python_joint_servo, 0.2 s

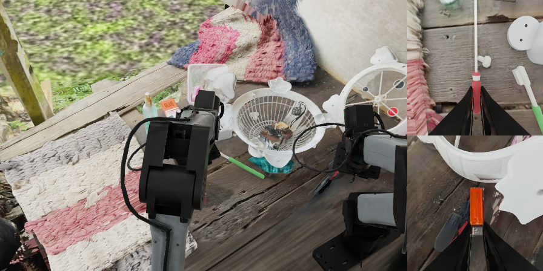R joints -31 57 14 -19 14 16, 157 -375 13, 27 -45 -85, -79 -61 7, 22. L joints -40 123 84 -36 -12 -37, 372 -32 9, 33 0 -94, -2 -100 0, 14. Camera -227 280 896, 57 -33 -75, -51 -86 -1
right.servo_j([-0.549, 0.994, 0.245, -0.325, 0.240, 0.287])
right.gripper.move(0.022)
left.servo_j([-0.691, 2.145, 1.465, -0.629, -0.213, -0.647])
left.gripper.move(0.014)

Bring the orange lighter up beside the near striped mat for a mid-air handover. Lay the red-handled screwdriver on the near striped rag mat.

right.servo_j([-0.488, 0.856, 0.314, -0.567, 0.255, 0.351])
right.gripper.move(0.000)
left.servo_j([-0.690, 2.111, 1.494, -0.690, -0.210, -0.648])
left.gripper.move(0.000)
